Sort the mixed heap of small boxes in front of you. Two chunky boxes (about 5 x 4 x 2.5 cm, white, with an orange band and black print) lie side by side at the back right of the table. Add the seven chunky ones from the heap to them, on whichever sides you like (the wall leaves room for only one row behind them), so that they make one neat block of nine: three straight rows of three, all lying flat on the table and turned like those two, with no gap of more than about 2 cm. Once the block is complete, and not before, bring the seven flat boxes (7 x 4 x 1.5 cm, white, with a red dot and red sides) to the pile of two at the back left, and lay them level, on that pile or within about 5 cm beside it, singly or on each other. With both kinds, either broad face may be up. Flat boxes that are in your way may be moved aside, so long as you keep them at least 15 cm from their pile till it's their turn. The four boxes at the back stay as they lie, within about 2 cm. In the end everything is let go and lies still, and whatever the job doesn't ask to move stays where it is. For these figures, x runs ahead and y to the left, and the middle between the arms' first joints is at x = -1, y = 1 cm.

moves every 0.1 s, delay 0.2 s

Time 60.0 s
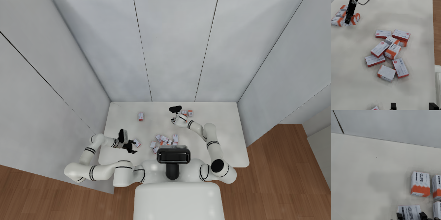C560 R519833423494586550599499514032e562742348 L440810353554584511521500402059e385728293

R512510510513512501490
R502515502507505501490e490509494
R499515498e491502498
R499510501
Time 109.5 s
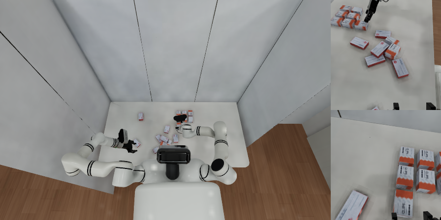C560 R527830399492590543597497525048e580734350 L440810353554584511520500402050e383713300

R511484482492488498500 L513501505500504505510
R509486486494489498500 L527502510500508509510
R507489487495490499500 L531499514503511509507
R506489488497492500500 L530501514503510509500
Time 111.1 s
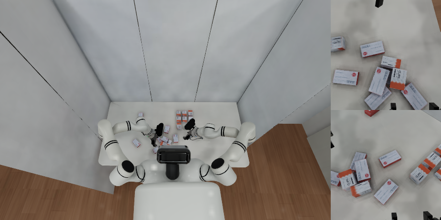C560 R537815376465590526564502577048e609716337 L481817367517599500481503402059e419717349

R507496491502496503500 L519507505500506506500
R506496492502496502500 L515507503500505505500
R505496491502495502500 L512508504500505505500
R506496491502495502500 L514508504500504504500
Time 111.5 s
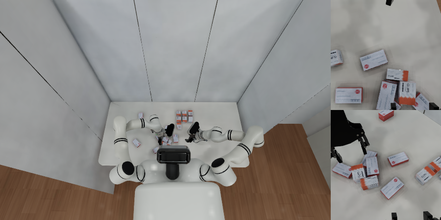C560 R539812371459587527556501583048e615712330 L490820370508600500472502404059e435720355

R505497493502497502500 L511507503500503503500
R504497494501498502500 L509505501500503503500
R503498495501498501500 L506504501500502502500
R503498497501498501500 L506503501500502502500
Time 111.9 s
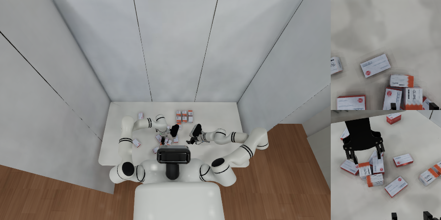C560 R540811367454585526550500586048e618709327 L495823371503600500467501406059e445722356

R502498497 L505503501
R503498497500499501500e504501493 L506503501500502502500
R502498497501498501500e505501492 L504503501
R503500497 L504503501500502501500
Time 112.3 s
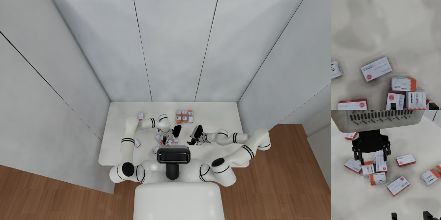C560 R540810366453584526547500588048e619708325 L497824372501600500465500406059e449723356

L501502500
hold
L500500500
hold
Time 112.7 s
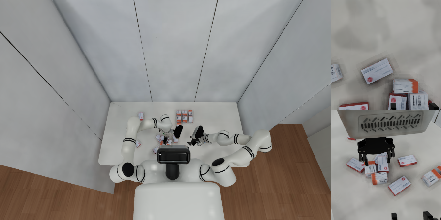C560 R541810365452584526547500588048e620709324 L498825372500600500463500407059e451723355

hold
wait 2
L508512497
L515524494
L515527494500501501500
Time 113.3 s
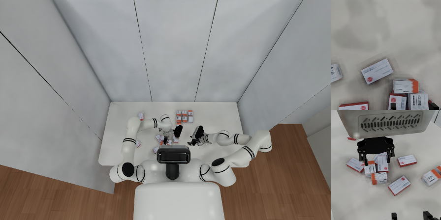C560 R541810365452584526547500588048e620709324 L499826372499600500464500407059e453725355

L510524497
L505521499
L502519500
L500513501
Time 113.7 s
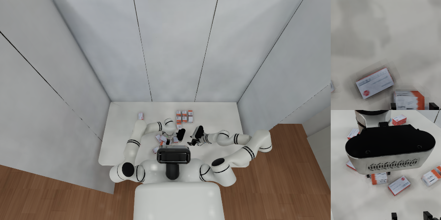C560 R541810365452584526547500588048e620709324 L503836370499600500463500407059e459731353

L501509500
L500505501501500499477
L500502501500500500477
L500500501500499500484
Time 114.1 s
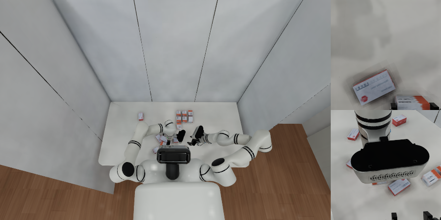C560 R541810365452584526547500588048e620709324 L503840370499600500462500407052e460733351

L500500501501499500485
L499500501500500500485
L499500503
L500495500
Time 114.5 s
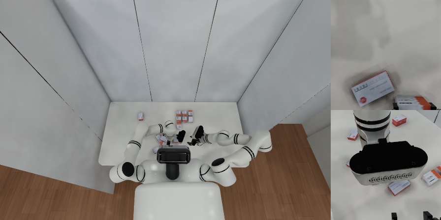C560 R541810365452584526547500588048e620709324 L503840370499600500462500407052e460733351

L501489498
L500482501
L500478502
L500474502
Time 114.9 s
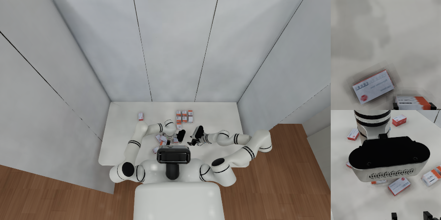C560 R541810365452584526547500588048e620709324 L503837370499600500463499407052e459731352

L500472502
L500483502
L500494502
hold
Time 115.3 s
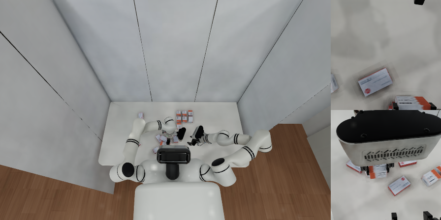C560 R541810365452584526547500588048e620709324 L503828370499600500463500407052e457726354

hold
L513499505500496494490
L526500510500491488490
L531501512500489485490
L529501510500489485490
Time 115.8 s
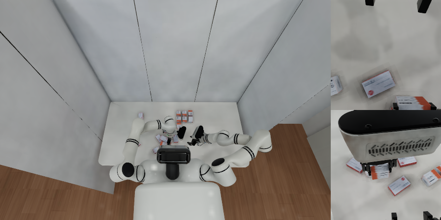C560 R541810365452584526547500588048e620709324 L508827372507600500468502405052e456727354

L528501510500489485490
L526501510500490485490
L525501510499490485490
L525501510499489485490
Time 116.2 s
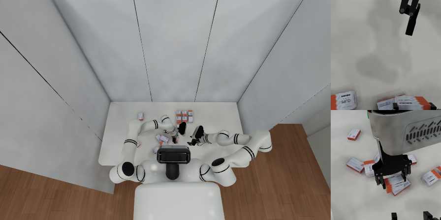C560 R541810365452584526547500588048e620709324 L520828375527596502484506402052e451731353

L527503509499489485490
L528504509500490485490
L527506509500490485490
L526507509499489485490
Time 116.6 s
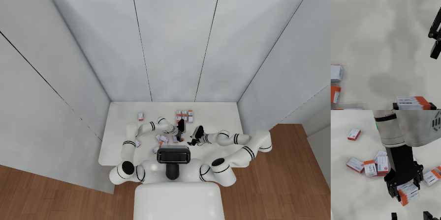C560 R541810365452584526547500588048e620709324 L531828379547588506500507400052e447738351

L526510508499489485490
L524510507499490486490
L515507503499493491490
L511508503499494491490
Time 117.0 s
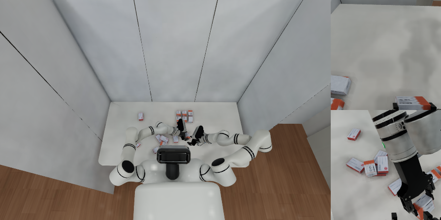C560 R541810365452584526547500588048e620709324 L541831383562577513515504401052e447748345

L510510503500494491490
L508512501498493492490
L507508501499495493490
L504507501499497496490
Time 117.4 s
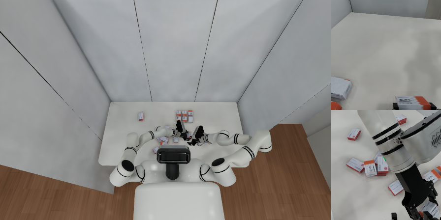C560 R541810365452584526547500588048e620709324 L545835384569570517522502403052e448754340

L502507499e504500500
L502506499e504498502
L500503501
L500503501
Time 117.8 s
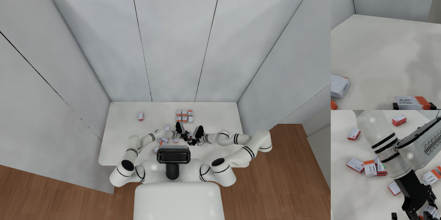C560 R541810365452584526547500588048e620709324 L546838384571568518525500403052e450757338

L501505500
L501506500
L501504498
L501501498
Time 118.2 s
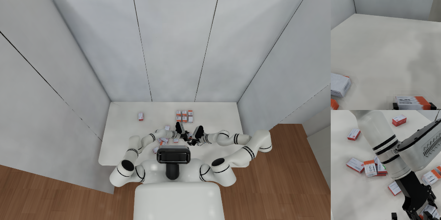C560 R541810365452584526547500588048e620709324 L546840384571568519525500403052e452757337

hold
hold
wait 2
L500500500500499500514
L500500500500500500509
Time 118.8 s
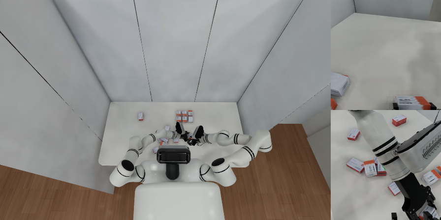C560 R541810365452584526547500588048e620709324 L546840384571568518525500403052e452758337

L499500501500500500507
hold
L502499499
hold
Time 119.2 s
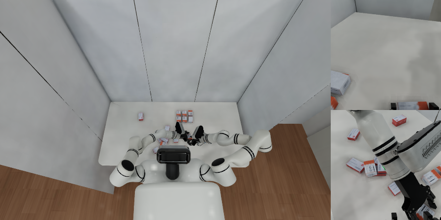C560 R541810365452584526547500588048e620709324 L546840384571568519526499403059e452758337

hold
L499499499
L497497499
L495497501
L494498502
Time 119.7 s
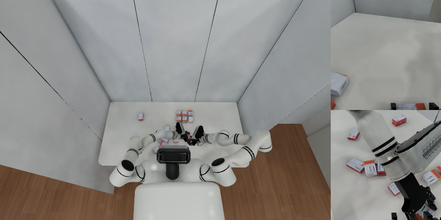C560 R541810365452584526547500588048e620709324 L546839383571568518525499403059e451757337

L494497500
L494496500
L492489501e483487511
L490483500e478481515
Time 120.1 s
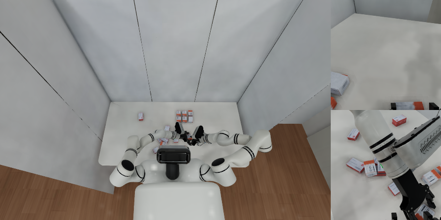C560 R541810365452584526547500588048e620709324 L544837383571568518525499403059e447755339

L488473501
L487469501
L491480503503501501500
L496494505503501501500
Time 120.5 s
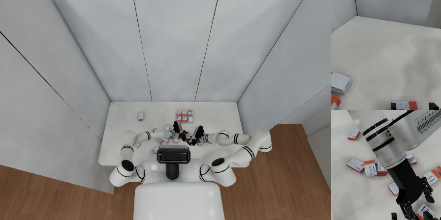C560 R541810365452584526547500588048e620709324 L541828381571568518526497404059e440749344

L499500501
hold
hold
hold
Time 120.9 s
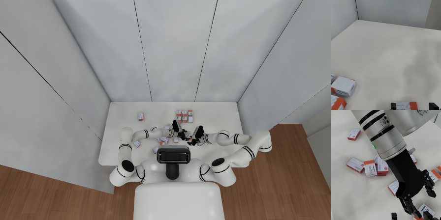C560 R541810365452584526547500588048e620709324 L540827382571568518525500403059e437745347

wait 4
L488493496500500501500
L475485492499500502500
L468482493501502503500
L478488497
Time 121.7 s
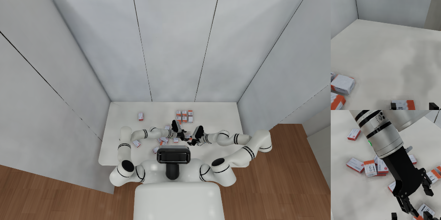C560 R541810365452584526547500588048e620709324 L535824380570569518526498403059e434741348

L477492496500500502500e478494494
L471490491499500502500e472494490
L464491490499500503500
L476494494
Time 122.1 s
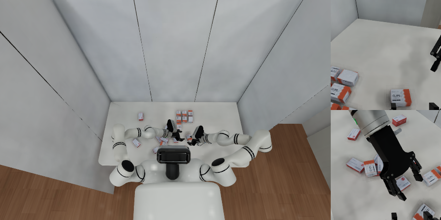C560 R541810365452584526547500588048e620709324 L525818377569571517524500403059e424734348

L476496494500500502500
L469496490500500502500
L462497489499500503500e471493482
L475498493e481498486
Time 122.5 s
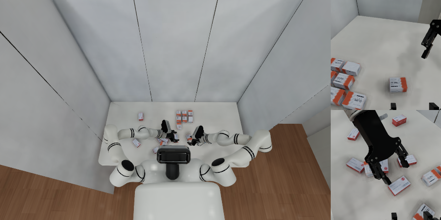C560 R541810365452584526547500588048e620709324 L514816374567572517524501403059e415731344

R501505502499505499511 L476498493498499502500
R502509504498510499511 L470497489
R502513503497510498508 L463498488499500503500
R502509501498506498500 L474500492
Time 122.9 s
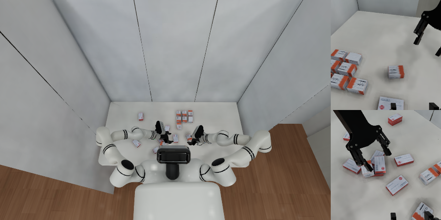C560 R542811367455585528554500584057e620712323 L503814371565574516523501403059e406728339

R501508502499507498500e499519497 L476498493499499502500
R502510504498510498500e498524497 L470497489498500502500
R501512503497511498500 L463498487498500502500
R501508501498507499500 L475499491
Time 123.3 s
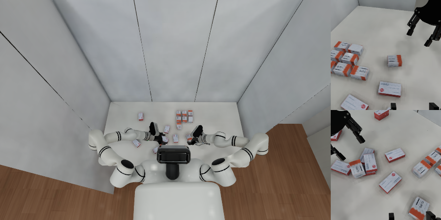C560 R543815368461587531564501577058e619719323 L491813368563577515521501402059e399724333

R501507501498507499500 L476499491498499502500
R502508503498511498500 L471496489
R500510504498511498500 L464497488499500502500
R499507501498506499500 L475499490498499502500
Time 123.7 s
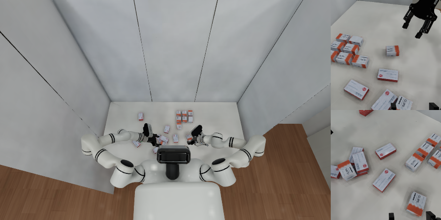C560 R544818369468589533575502566058e618726323 L480812365561578514521502402059e393721325

R501507502498507498500 L476498491
R502508504498511498500 L471497489499500502500
R500509504498511498500 L463499486497499503500
R499506502498507499500 L476498491
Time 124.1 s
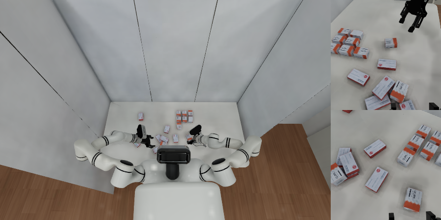C560 R545822370475590534583502556058e615732325 L469811362559580514521501402059e388718317

R499506503498507499500 L476499491
R501509504498510498500 L471498489499500501500
R501510504498510497500 L465500487498499502500
R499507503499507498500 L477499490
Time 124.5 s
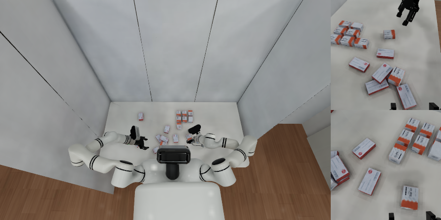C560 R546825371481592534590502544058e611737327 L457810359557581512520501402059e385715310

R499506503499506499500 L481500491498499501500
R500506503499506499500 L482500492
R501505503499505499500 L482501494499500502500
R500504502499504499500 L486501494
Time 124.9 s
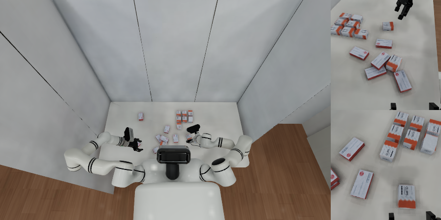C560 R546828372487593534594501534058e607741328 L448810356555582512520500402059e384713305

R500504502499504499500 L489500496e499501491
R499503502 L491500495
R499502502500502500500 L494501495
R500502501499502500500 L495501496
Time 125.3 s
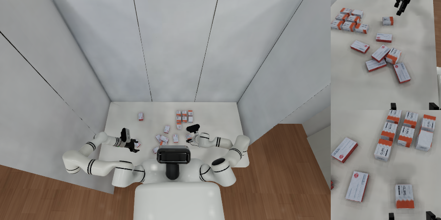C560 R547829373490594533595500530058e605743329 L443810355554583511520500402059e383713302

R500502501499502500500 L495500497
R500502501500502499500 L494499497499500501500
R499502501500502500500 L494500497
L497500498
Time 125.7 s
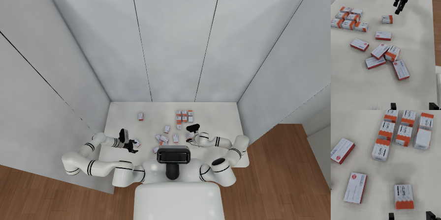C560 R547830374491594533596500526058e604743330 L441810353554584511520500402059e383713301

hold
hold
hold
R498509509
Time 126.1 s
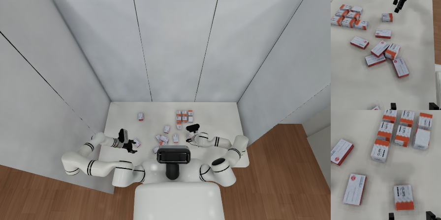C560 R547830374491594533597500526058e603744330 L440810353553584511520500402059e383712301

R495518518500499500500
R493520520
R491520516500498500500
R493517512
R494515508
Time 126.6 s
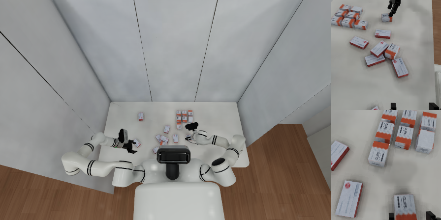C560 R546838381491594533596499527058e600746332 L440810353553584511520500402059e383712301

R496511504
R497507502
R498503502500499500463
R499501501500499500463
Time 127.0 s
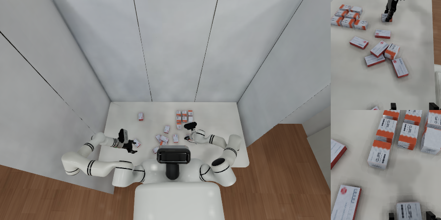C560 R544843383491594533596500527058e597748333 L440810353553584511520500402059e383712301

R499500501500500500473
R500500500500500500489
R500500500500500500490
R500499500500500500490
